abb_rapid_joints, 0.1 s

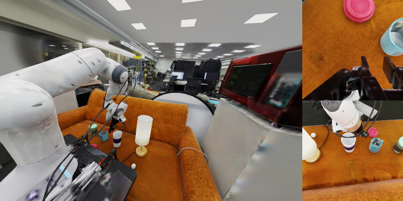R joints -9 61 22 -113 5 154 41, 449 191 173, -32 31 -90, 68 73 2, 28. Camera -65 -427 817, 87 33 -35, 39 -92 10
MoveAbsJ [-8.9,60.7,21.9,-112.7,4.7,153.8,41.4], vmax, fine, tool0;
g_MoveTo 28.3;

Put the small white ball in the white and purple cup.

MoveAbsJ [-13.5,54.8,22.1,-124.7,4.6,163.7,38.6], vmax, fine, tool0;
g_MoveTo 54.7;
